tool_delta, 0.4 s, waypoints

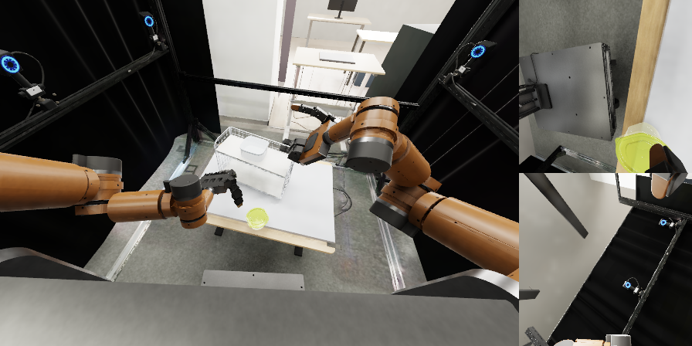R 115 374 558, -78 -37 50, 46 -88 8, 150, tips -95 -45 167, -184 -205 112, -162 -230 106, -37 -90 43, -19 -109 36. L -103 717 446, 39 87 -30, -54 48 69, 151, tips -94 46 167, -184 207 112, -161 231 107, -37 90 43, -18 109 35. Base. Head 0 50. Camera 835, 2 77 64, 100 -3 0

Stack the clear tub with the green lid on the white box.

R500500500501501501500t501500500i500500499m500500500r499499499l499500499 L518428554480515543500t500500500i500500499m500500499r499500499l500500500 B500500500 E500499
